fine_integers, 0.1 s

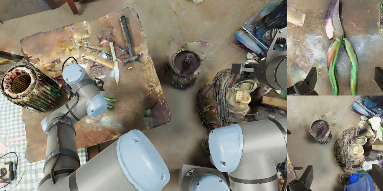R 371 -254 405, 45 -2 -89, -1 -100 1, 88. L 323 317 49, 0 0 -100, 99 -14 0, 87. Camera 81 -15 975, 29 12 -95, 14 -99 -8
37089,-25415,40542,30397,-175,7281,8759,32340,31688,4948,-23657,-20651,32,8711

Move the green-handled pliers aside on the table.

37089,-25415,40544,30397,-175,7281,8760,32164,31844,2407,-23587,-20734,70,8324
